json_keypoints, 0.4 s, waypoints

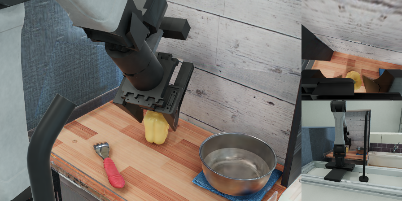R 361 79 38, 59 6 -81, 20 -98 8, 68. Camera -150 -364 487, 64 57 -51, 67 -75 0
{"arm": {"points": [289.8, 71.6, 134.5, 351.7, 121.3, 34.4, 369.6, 35.8, 41.4]}}

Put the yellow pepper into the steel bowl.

{"arm": {"points": [291.4, 70.7, 132.3, 351.8, 120.4, 31.3, 370.3, 34.9, 38.3]}}
